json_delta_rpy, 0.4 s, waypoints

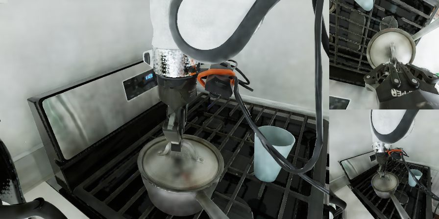R 540 58 208, 0 1 -100, -33 94 1, 12. Camera 334 387 502, 52 -72 -47, -82 -57 -4

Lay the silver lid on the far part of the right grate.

{"arm": {"position": {"x": 1.7, "y": -9.2, "z": 39.4}, "rotation": {"roll": -0.3, "pitch": 0.0, "yaw": -1.6}, "grip": 0.00}}
